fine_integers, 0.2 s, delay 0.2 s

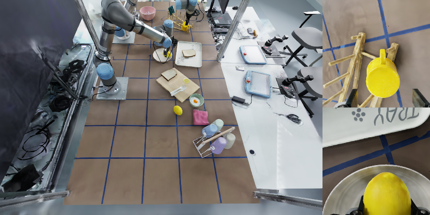R 485 28 45, -1 0 -100, -33 -94 0, 56. L 709 435 148, 0 51 -86, -21 -84 -50, 78. Camera 423 -1126 1010, 1 49 -87, 100 0 1
48497,2833,4546,-30954,5292,136,5595,70941,43465,14824,-25949,2699,728,7766

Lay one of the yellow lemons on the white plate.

48604,2739,3829,-30950,5313,101,1515,70940,43464,14821,-25938,2679,727,7755
